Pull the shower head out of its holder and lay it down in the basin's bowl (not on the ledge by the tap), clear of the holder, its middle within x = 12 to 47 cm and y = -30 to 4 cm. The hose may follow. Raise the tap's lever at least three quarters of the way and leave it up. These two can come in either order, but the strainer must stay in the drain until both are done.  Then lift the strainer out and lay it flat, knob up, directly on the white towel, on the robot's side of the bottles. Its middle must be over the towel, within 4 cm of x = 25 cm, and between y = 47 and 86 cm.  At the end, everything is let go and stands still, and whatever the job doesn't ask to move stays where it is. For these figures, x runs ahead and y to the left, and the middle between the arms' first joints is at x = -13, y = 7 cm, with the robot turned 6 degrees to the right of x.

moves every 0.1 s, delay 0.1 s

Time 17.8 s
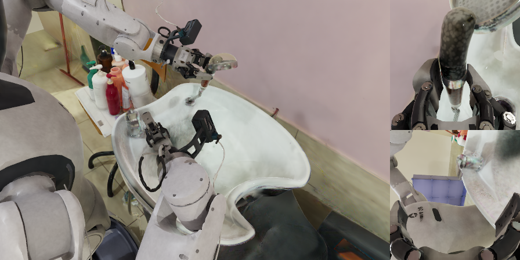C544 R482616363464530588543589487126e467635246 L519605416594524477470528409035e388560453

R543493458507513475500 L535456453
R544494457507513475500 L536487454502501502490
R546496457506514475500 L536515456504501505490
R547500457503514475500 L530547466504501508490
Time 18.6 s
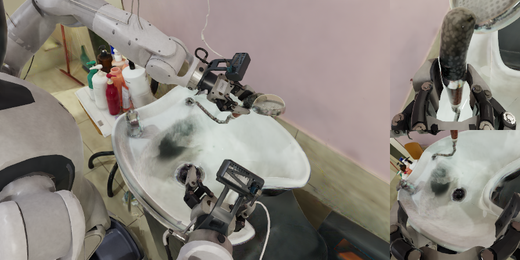C544 R519614328522531593587536467126e448654249 L540624390587543478462531413035e416566433

R545513466490513481500 L504571506510502519490
R537511473492511484500 L499570513510502519490
R530509478493509488500 L495569517510501519490
R520507486495505492500 L488567522509501517490
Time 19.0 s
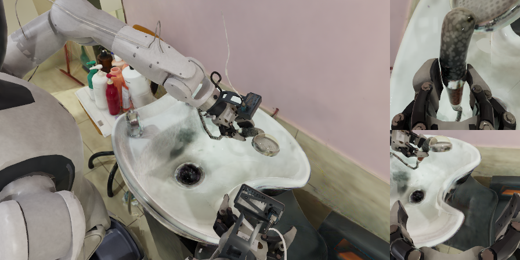C544 R534618315545534583586508450126e446655249 L539652394571568483451531419035e424576426

R514505491497503494500 L483565525508501515490
R507504496499502497500 L480561527508500514490
R502502500 L480558524507501513490
R500502502 L484548519505501510490
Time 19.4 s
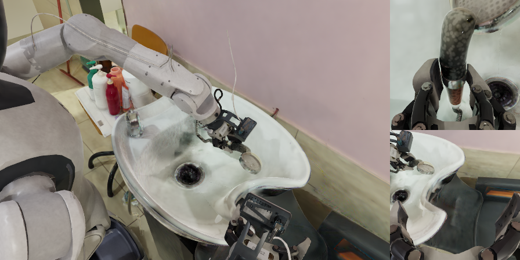C544 R537619313549533580585502447126e446655249 L531676404556582490443529423035e428586424

R500502502 L487541516504500507490
R500502502 L492529510502500504490
R500501502 L493523506
L497514503
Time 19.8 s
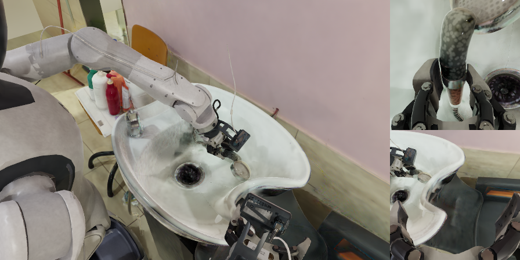C544 R538619313549533580585503447126e446655250 L527688409550586492441527424035e429592423

L498510501
L500506501e502500495
L500504500e502499494
hold
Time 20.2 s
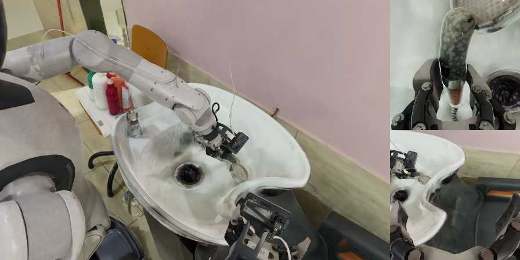C544 R538619313549534580585503447126e446655250 L527690409550586492441527424035e430593423

L499502500
L499502500
L499502500
L499502499
L499502499
hold
L499503499501500500514
L498505499501500500509
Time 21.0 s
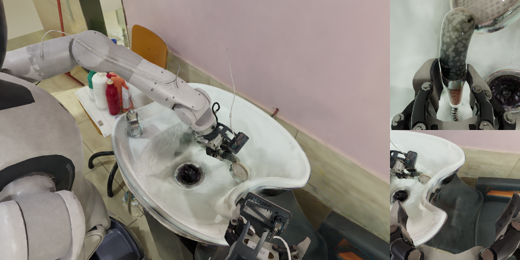C544 R538619313549534580585503447126e446655250 L527690409550586493442528424035e430593422

L497510499500501500507
L496514500
L495514500
L496512501
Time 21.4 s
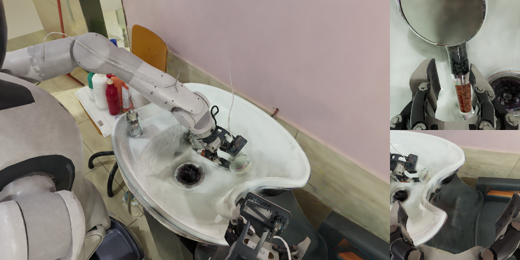C544 R538619313549534580585503447126e446655250 L526694409551586492441528424043e430595422

L498507501500499501517
L499503500500499501517
L499490499500500500510
L496480498e498478500
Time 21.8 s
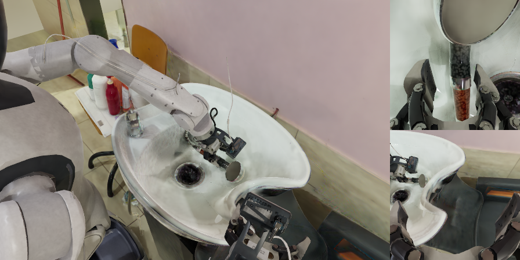C544 R538619313549534580585503447126e446655250 L525695409550586493441528424059e430593422

L484464497501500506500e494462501
L471454497503500512500
L457471492502500518471
L447494489502500522471
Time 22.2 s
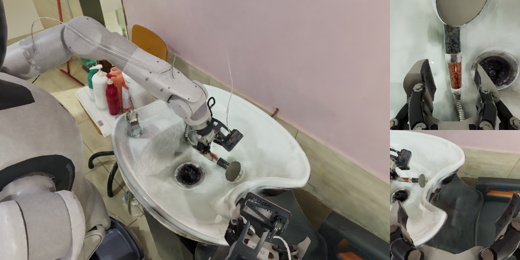C544 R538619313549534580585503447126e446655250 L514681408535593495438519424049e428582422

L451513489501500518481
L462517491501501511500
L472515494501501508500
L480510497501500506500e499504506
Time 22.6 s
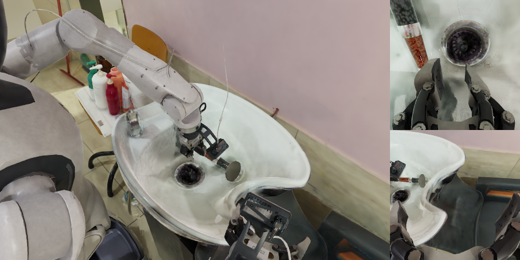C544 R538619313549534580585503447126e446655250 L497687404516599497435508424031e427579423

L491505499e499504506
L496503497
hold
hold
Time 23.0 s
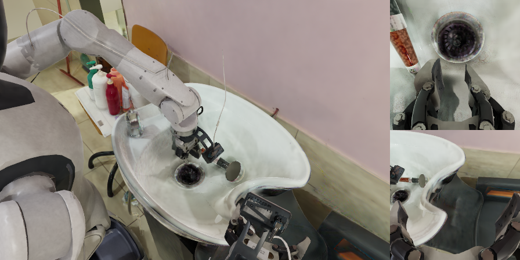C544 R538619313549534580585503447126e446655250 L495688404514599497435507424031e427581423

hold
L500509500
L500517500
L500531499
L500540499
L499541499
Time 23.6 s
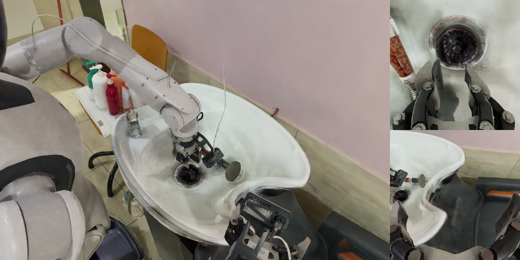C544 R538619313549534580585503447126e446655250 L495699404514599497435507424031e429587423

L499536500
L500525500
L500518500
L501509500
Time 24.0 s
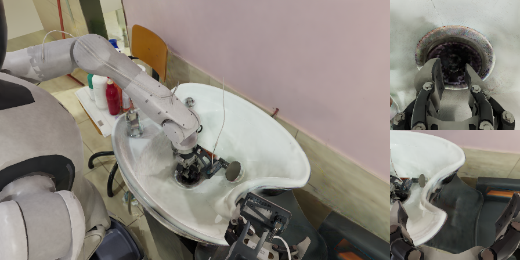C544 R538619313549534580585503447126e446655250 L494710404513599497435506424031e430595421

L501503500
L501500500500500500470
L501500500500500500470
L500500500500500500482
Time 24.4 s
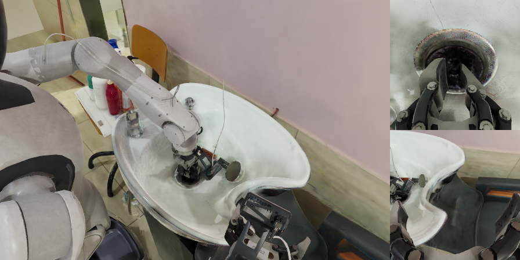C544 R538619313549534580585503447126e446655250 L495710404513599497435507424015e431596421

L500500500500500500486
L500500500500500500486
L500500500500500500486
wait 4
L500488500
L500477500
L502456501499497499490
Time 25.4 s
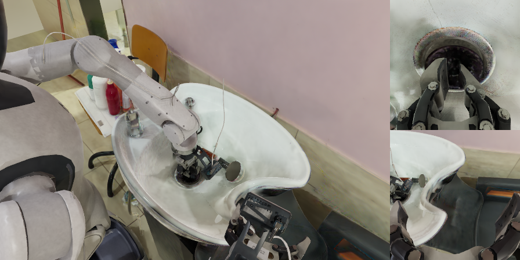C544 R538619313549534580585503447126e446655250 L494707404513599497435506424015e429592422

L502441501498495498490
L503429502498493497490
L502425501498492497490
L502422501497491496490
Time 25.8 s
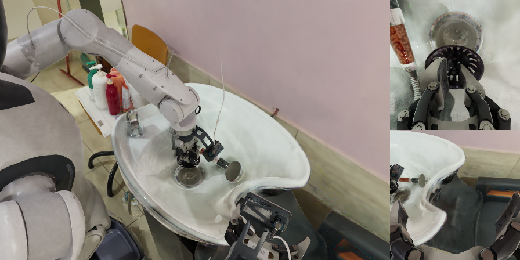C544 R538619313549534580585503447126e446655250 L494682404515599495444505418015e424576426

L502422501497491496490
L502422501497491496490
L502422500497491496490
L496424507497489496490e470472513
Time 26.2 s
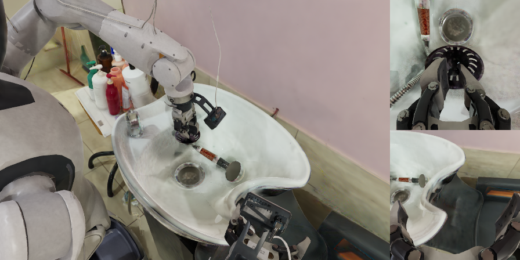C544 R538619313549534580585503447126e446655250 L493652404519598493455502410015e413561430

L490426513498488496490e467473516
L473444527498488497490
L460461538498488498490
L449482549499487501490
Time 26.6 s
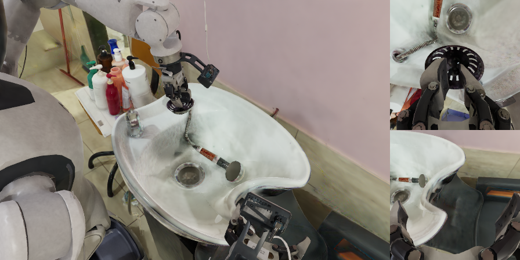C544 R538619313549534580585503447126e446655250 L483629415524597494472501404015e398551438

L446494551500488501490
L444500551501489502490
L445500551500489502490
L446499551500489502490
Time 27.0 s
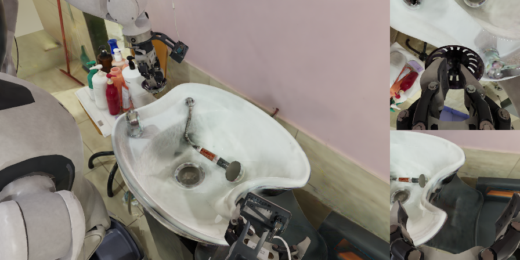C544 R538619313549534580585503447126e446655250 L461628435522597498488501401015e375549448

L446499551500488501490
L446499551500488501490
L446500551500489501490
L447500550500489501490
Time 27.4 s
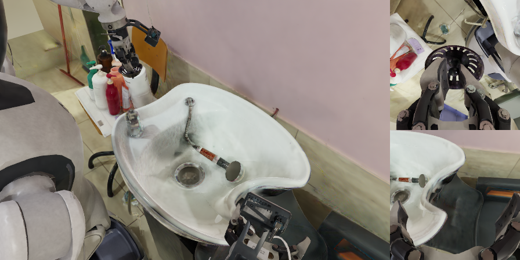C544 R538619313549534580585503447126e446655250 L439628457520598502504502400015e353555455

L447500549499488501490
L447501549499488500490e453522500
L447503549499489500490e457523497
L448514549500490501490
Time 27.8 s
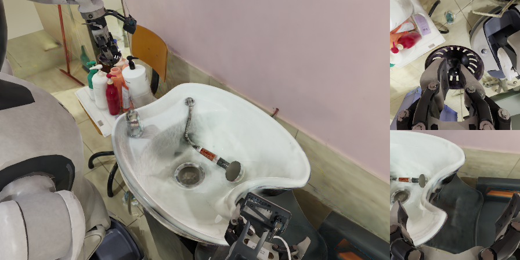C544 R538619313549534580585503447126e446655250 L417628477517598505519502402015e335566457

L451526546500492501490
L459543535499495501490
L467554527499498501490e478543502
L476565516499501501490e487516497
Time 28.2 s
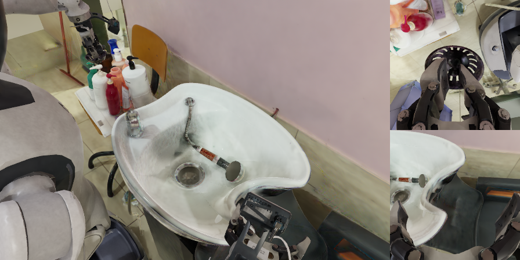C544 R538619313549534580585503447126e446655250 L399644493514599508526504404015e323580458

L482570509500503501490
L481574505500504503490
L483574502500505503490
L486575501499505503490
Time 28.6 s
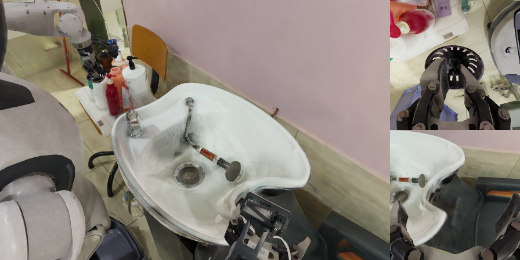C544 R538619313549534580585503447126e446655250 L393672497514599509520506402015e321588458

L486576502499505503490
L490575502499503501490
L491575502499502501490
L493573502
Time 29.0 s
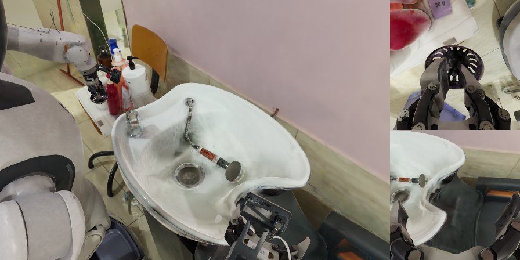C544 R538619313549534580585503447126e446655250 L389702500511599509514508401015e323604460

L496571502
L498559502e509554491
L499549502e510545490
L500533503
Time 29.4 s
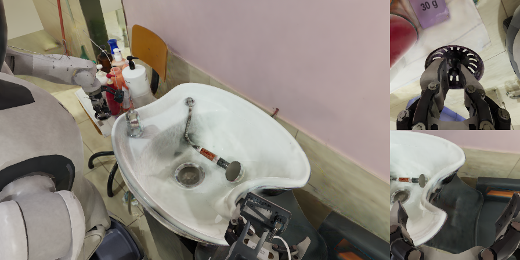C544 R538619313549534580585503447126e446655250 L387727501511599508513507401015e326623459

L500522502
L502512502
L501507500
L501504501
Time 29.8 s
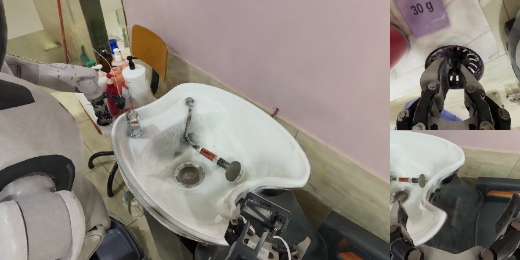C544 R538619313549534580585503447126e446655250 L387733501511599508514506401015e328630457

L501503501
L502502500
L501502500
hold
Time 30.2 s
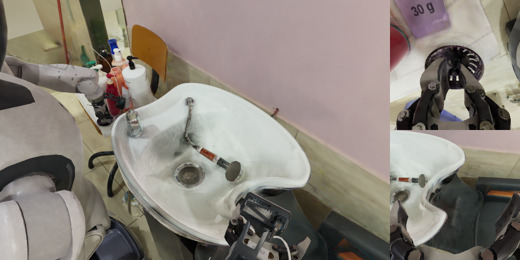C544 R538619313549534580585503447126e446655250 L387733502511599508514506401015e328630457

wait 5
L501501499500501500520
L501501499500501500520
L501501499500500500516
hold
hold
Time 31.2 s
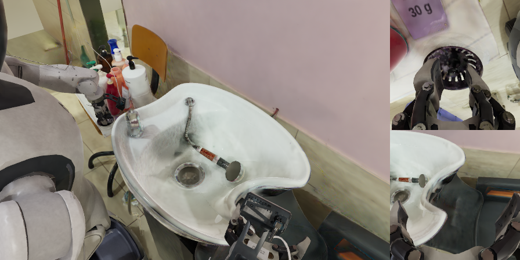C544 R538619313549534580585503447126e446655250 L387734501511599508513506401033e328630457

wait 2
L500491501
L499483501
L497465497500500500540
L495454492500500500540
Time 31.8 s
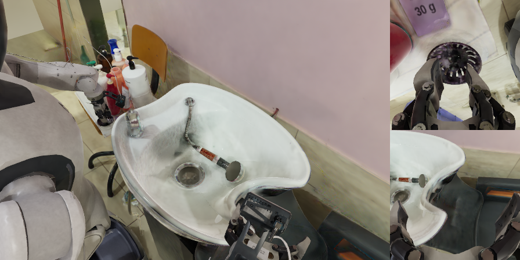C544 R538619313549534580585503447126e446655250 L387727501511599507515505401045e326623458

L492451487501501501534
L488455481501502501515
L489464481500502501506
L488471483
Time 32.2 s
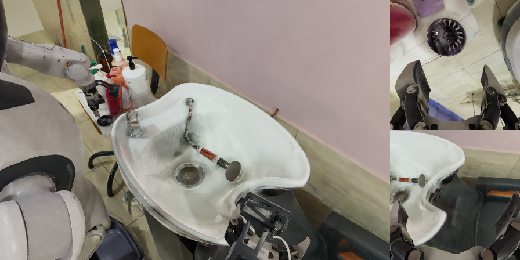C544 R538619313549534580585503447126e446655250 L384709495512599508515506401079e322603460

L491480487
L491487490
L494495493
L497499497e504491501
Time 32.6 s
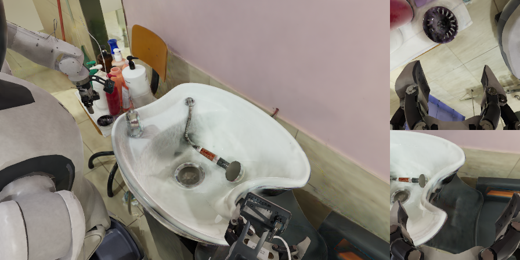C544 R538619313549534580585503447126e446655250 L382702492511599508514506401080e324589461

L499501498
hold
hold
hold
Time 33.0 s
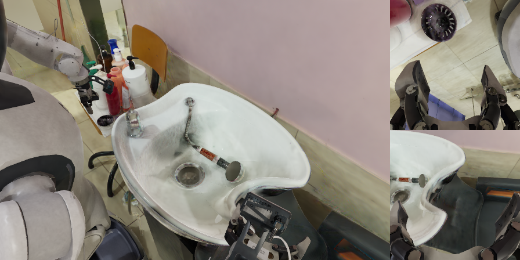C544 R538619313549534580585503447126e446655250 L381703491511599508514506401080e324587461

hold
hold
hold
hold
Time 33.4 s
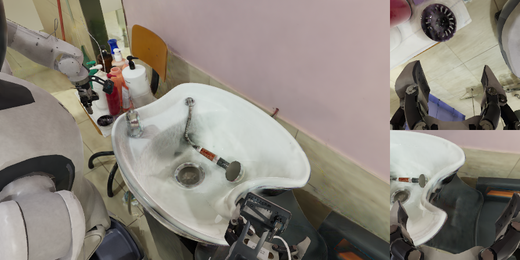C544 R538619313549534580585503447126e446655250 L381703491511599508514506401080e324587461

hold
hold
hold
hold
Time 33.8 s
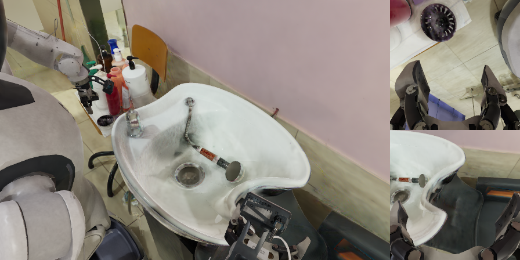C544 R538619313549534580585503447126e446655250 L381703491511599508514506401080e324587461

hold
hold
hold
hold
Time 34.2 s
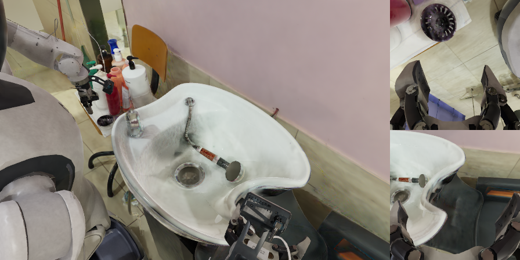C544 R538619313549534580585503447126e446655250 L381703491511599508514506401080e324587461

done
